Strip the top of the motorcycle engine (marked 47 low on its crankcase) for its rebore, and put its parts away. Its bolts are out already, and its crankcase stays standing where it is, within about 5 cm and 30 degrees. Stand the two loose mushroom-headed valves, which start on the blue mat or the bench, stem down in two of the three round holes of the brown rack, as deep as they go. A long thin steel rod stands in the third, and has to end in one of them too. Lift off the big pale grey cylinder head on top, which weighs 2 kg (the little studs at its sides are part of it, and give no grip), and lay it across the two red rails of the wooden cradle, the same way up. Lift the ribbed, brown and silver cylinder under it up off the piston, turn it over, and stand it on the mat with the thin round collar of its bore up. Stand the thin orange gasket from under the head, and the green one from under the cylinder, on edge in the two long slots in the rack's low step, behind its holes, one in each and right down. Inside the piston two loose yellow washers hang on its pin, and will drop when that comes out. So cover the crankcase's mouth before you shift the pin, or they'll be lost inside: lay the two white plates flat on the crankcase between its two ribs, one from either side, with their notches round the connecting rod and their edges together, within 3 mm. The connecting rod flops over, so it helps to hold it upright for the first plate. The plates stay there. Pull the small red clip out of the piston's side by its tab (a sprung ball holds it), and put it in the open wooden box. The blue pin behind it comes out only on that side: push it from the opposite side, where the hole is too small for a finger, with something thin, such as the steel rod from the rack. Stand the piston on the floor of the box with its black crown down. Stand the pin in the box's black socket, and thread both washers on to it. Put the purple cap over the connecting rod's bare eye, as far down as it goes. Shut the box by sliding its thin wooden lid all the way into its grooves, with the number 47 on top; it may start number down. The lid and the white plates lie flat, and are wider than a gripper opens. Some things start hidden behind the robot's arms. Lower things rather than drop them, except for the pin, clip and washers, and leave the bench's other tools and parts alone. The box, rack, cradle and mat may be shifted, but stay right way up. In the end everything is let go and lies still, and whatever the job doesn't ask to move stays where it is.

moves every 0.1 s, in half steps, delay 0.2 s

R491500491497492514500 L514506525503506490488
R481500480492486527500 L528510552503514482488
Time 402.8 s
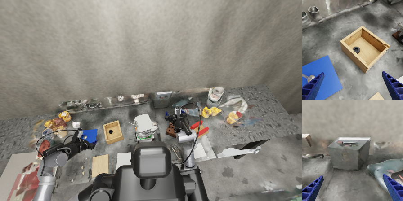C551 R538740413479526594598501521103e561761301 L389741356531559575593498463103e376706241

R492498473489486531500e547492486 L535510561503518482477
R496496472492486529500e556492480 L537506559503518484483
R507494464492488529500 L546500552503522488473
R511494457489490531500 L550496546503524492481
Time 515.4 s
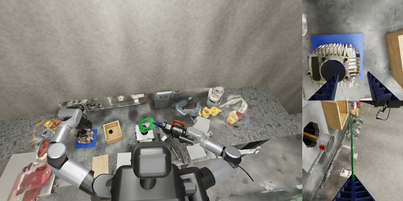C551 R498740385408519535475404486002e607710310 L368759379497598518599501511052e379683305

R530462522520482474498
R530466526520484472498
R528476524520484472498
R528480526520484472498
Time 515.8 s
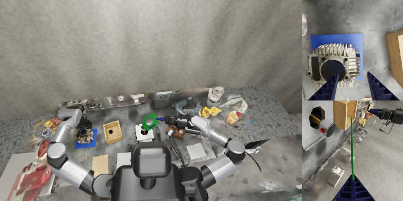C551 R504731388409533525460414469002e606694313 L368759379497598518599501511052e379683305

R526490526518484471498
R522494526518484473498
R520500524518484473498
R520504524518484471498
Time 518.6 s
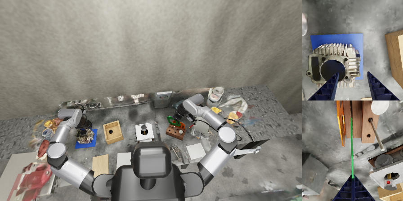C551 R537743395476596516457504410002e591673325 L368759379497598518599501511052e379683305

R519516493
R521516494
R516514495
R514512495
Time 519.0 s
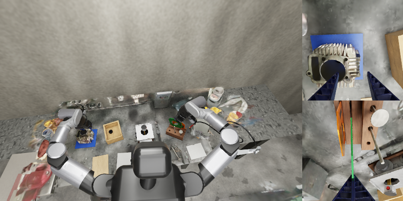C551 R541746393476596516457504410002e594674323 L368759379497598518599501511052e379683305

R514512495
R514512497
R514512497
R510508497
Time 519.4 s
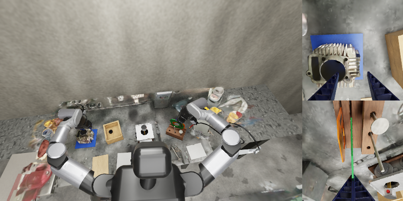C551 R543748392476596516457504410002e596675321 L368759379497598518599501511052e379683305

R504504498
hold
R504502502
R504502502
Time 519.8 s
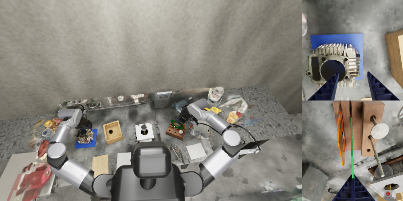C551 R545749392476596516457504410002e596675321 L368759379497598518599501511052e379683305

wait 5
R498506502
R496512504500498502498
R496514504
R496512502
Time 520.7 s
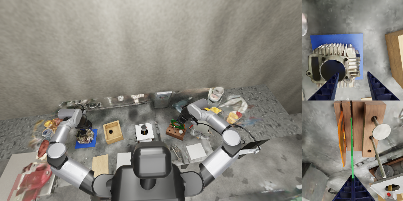C551 R545750392476596516458505409002e596676321 L368759379497598518599501511052e379683305

R494512504498500502498
R496514504
R498512502
R500508500
